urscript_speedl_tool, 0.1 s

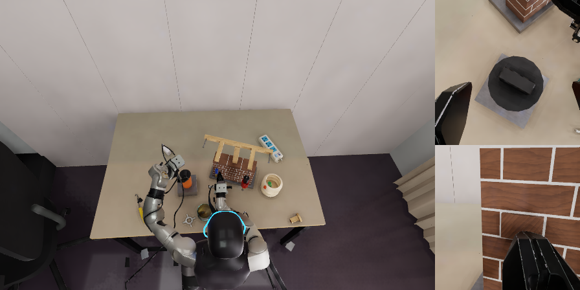R 40 1095 547, -5 -13 99, 100 0 5, 0. L -141 988 500, 53 76 37, 58 -1 -82, 81. Camera 1189, 2 83 56, 100 -3 0

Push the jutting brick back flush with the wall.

speedl(in_tool([0.000, -0.005, 0.002, 0.00, 0.00, 0.00]), a=5) # right
rq_move(255) # right
speedl(in_tool([0.000, 0.000, 0.000, 0.00, 0.00, 0.00]), a=5) # left
rq_move(3) # left
